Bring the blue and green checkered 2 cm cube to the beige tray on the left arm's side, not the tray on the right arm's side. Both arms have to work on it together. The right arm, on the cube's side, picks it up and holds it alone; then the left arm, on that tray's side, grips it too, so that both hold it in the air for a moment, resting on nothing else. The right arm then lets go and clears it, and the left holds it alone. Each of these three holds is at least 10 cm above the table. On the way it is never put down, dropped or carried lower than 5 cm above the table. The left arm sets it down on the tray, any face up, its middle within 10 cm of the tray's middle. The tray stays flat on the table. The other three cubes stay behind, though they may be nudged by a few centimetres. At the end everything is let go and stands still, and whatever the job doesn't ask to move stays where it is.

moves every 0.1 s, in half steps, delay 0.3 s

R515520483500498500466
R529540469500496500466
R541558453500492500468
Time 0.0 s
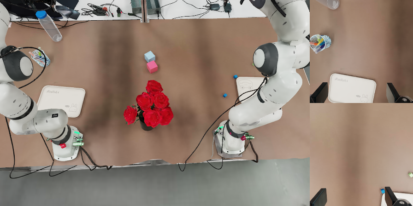C567 R612691479503600505599497512088e625644358 L357687456496600497600504508089e364642342

R552566440500490500479
R555566431500490500488
R545550439502492501500
R543550439502490501500
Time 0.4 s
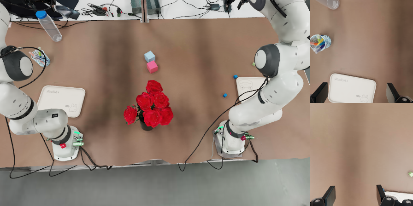C567 R615697477503600503599497513061e626643356 L357687456496600497600504508089e364642342

R543554439503490502500
R546562437503488502500
R538550446503490502500
R539552444502490501500
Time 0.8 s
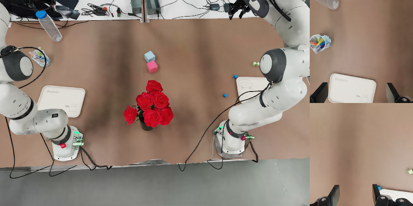C567 R622707469503600502599497517054e628640347 L357687456496600497600504508089e364642342

R539556444502490501500
R543562442502490501500
R537550452503492502500
R538552451504492500500
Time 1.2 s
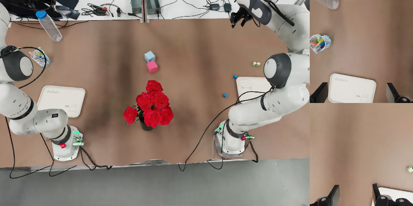C567 R627715463502600501598498520054e629639341 L357687456496600497600504508089e364642342

R539556449504490500500
R542564444504488500500
R537552452503490499500
R539554453503490499500
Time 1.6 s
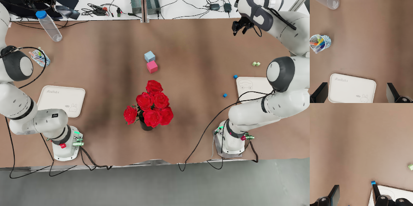C567 R632724457501600501597499523054e630638337 L357687456496600497600504508089e364642342

R540556454503490499500
R544566452503488499500
R537552460503490499500
R535556458504490498500
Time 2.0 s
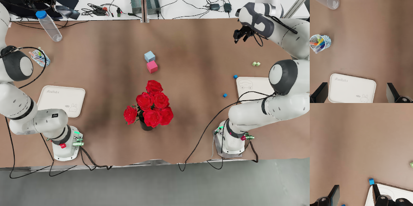C567 R637734451500600500597500526054e631638333 L357687456496600497600504508089e364642342

R535558458504490498500
R539568456504490498500
R533554462503490499500
R534558465503490499500
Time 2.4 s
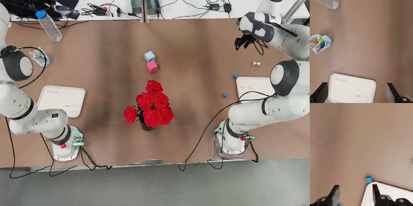C567 R642745445500600500596500530054e632638331 L357687456496600497600504508089e364642342

R533562466503490499500
R537572464503488499500
R532560471503490499500
R530566474501490498500
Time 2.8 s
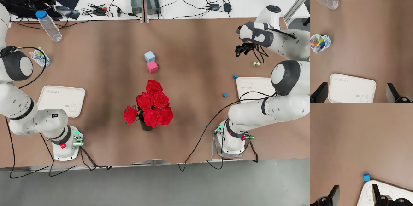C567 R645754440500600499595501532054e633638331 L357687456496600497600504508089e364642342

R530572479501490498500
R531584477501490498500
R528570482501490498500
R527574484501492498500
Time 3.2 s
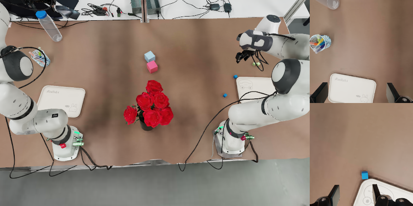C567 R649764435499600499593501536054e633638333 L357687456496600497600504508089e364642342

R524574489501492498500
R520574491501494498500
R517570492
R514552497
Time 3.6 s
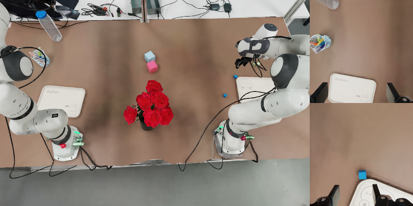C567 R652775432500600499592501539054e634638338 L357687456496600497600504508089e364642342

R512542500
R511534502
R510530504
R509526501
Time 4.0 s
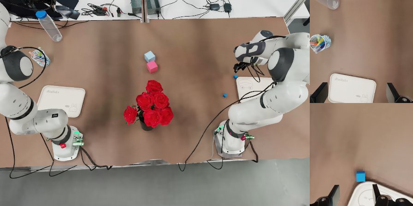C567 R653785430501600498592500540054e634640345 L357687456496600497600504508089e364642342

R509524501
R508522503
R508520503
R508520503
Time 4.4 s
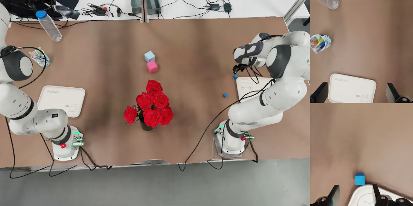C567 R654789430501600498592500540054e634641349 L357687456496600497600504508089e364642342

R506516501
R506510501
R505504503
R505500503
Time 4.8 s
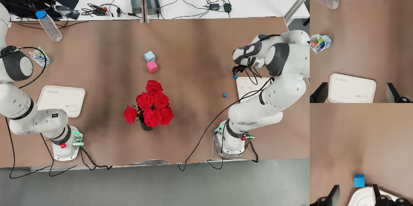C567 R654792430501600498592500540054e634641352 L357687456496600497600504508089e364642342

R505500503
R505500503
R505500503
R505500503
R505500503
R505500503
hold
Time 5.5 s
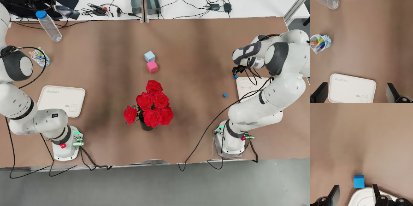C567 R654793430501600498592500540054e634642353 L357687456496600497600504508089e364642342

hold
hold
hold
R501516498
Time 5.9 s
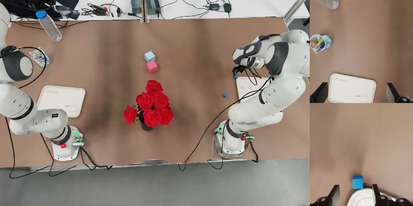C567 R655793430500600499591500541054e634642353 L357687456496600497600504508089e364642342

R501528498
R501536498
R501536498
R499532502
R498526503
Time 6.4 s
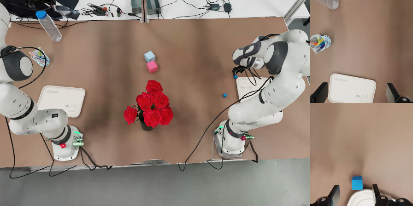C567 R655795430500600500591500541054e634642354 L357687456496600497600504508089e364642342

R497518505
R497516505
R496516507
R496516507
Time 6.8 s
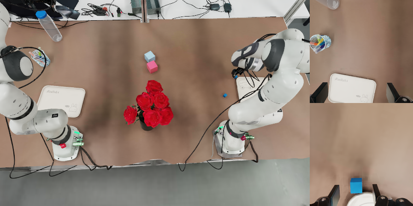C567 R655799429500600499591500541054e634644358 L357687456496600497600504508089e364642342

R496512507
R497508508
R497504508
R497500508
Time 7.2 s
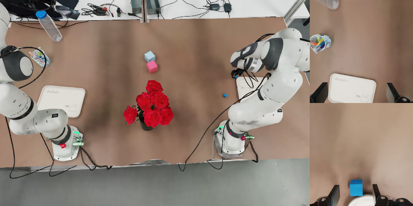C567 R655802429500600499591500541054e633645360 L357687456496600497600504508089e364642342

R496500510
R496500510
R496500510
R496500510
R497500508
R497500508
R499500506
R500500504
